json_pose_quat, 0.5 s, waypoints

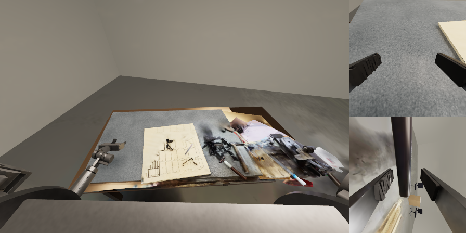R 51 -1174 69, 10 -95 -31, -8 -31 95, 48. L 632 526 101, 74 -1 -67, 1 -100 3, 96. Base. Camera 60 1 977, 73 2 -68, 2 -100 0
{"right": {"position": [0.051, -1.174, 0.069], "rotation": [0.585, 0.808, -0.004, 0.066], "gripper": 0.048}, "left": {"position": [0.632, 0.526, 0.101], "rotation": [0.011, 0.914, 0.008, 0.406], "gripper": 0.096}, "base": [0.000, 0.000, 0.000]}

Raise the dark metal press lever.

{"right": {"position": [0.057, -1.194, 0.064], "rotation": [0.586, 0.808, -0.001, 0.063], "gripper": 0.044}}
